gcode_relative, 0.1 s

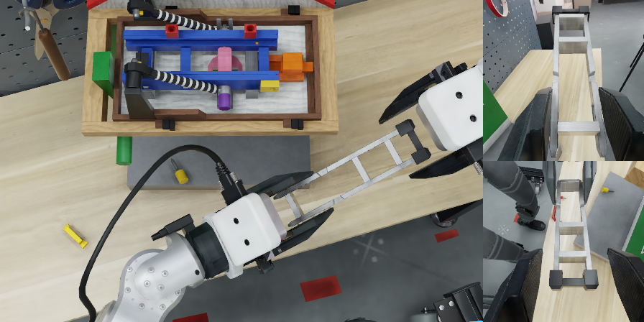R 244 -127 226, -8 65 -75, 97 24 11, 52. L 230 -41 169, 26 -95 -17, -96 -24 -13, 35. Camera 116 59 791, 26 -6 -96, -24 -97 0

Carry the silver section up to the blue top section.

T1 G91 G1 X0.0 Y0.0 Z0.0 A0.2 B0.3 C0.0 S53.5
T2 G91 G1 X0.0 Y0.0 Z0.0 A0.0 B0.0 C0.0 S0.0
